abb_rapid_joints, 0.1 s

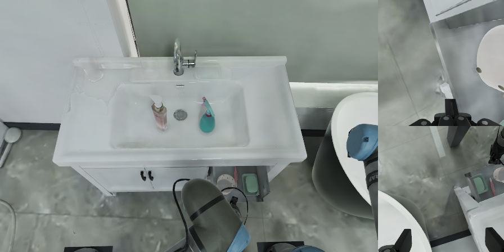R joints -105 -69 -120 -81 89 185, 291 -547 237, -1 0 -100, 35 94 0, 87. L joints -149 -172 -95 21 106 -126, 273 -236 -370, 45 -16 -88, 83 -29 47, 0. Camera 36 0 972, 46 -2 -89, -2 -100 1
T_ROB_R: MoveAbsJ [-104.7,-68.9,-119.5,-80.8,89.1,185.3], vmax, fine, tool0;
T_ROB_R: g_MoveTo 86.9;
T_ROB_L: MoveAbsJ [-148.9,-172.5,-95.4,20.6,106.1,-126.2], vmax, fine, tool0;
T_ROB_L: g_MoveTo 0.0;

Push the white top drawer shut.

T_ROB_R: g_MoveTo 87.6;
T_ROB_L: MoveAbsJ [-147.5,-172.7,-94.2,19.9,105.6,-125.2], vmax, fine, tool0;
T_ROB_L: g_MoveTo 0.4;
